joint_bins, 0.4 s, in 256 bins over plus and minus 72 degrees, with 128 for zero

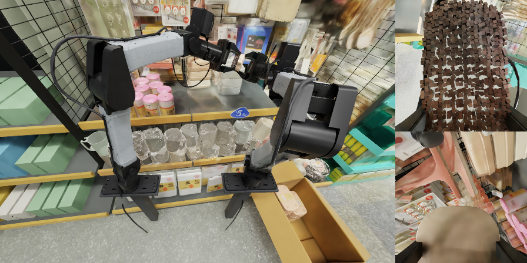R joints -18 68 50 9 -54 106, 367 -208 234, 80 59 -9, -31 28 -91, 52. L joints -41 103 100 -22 36 -90, 327 -181 255, 18 -93 -33, 32 -27 91, 51. Camera -246 -2 469, 69 -4 -72, -4 -100 2

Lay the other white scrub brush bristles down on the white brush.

128 128 129 126 128 128 30 128 128 128 128 128 128 47
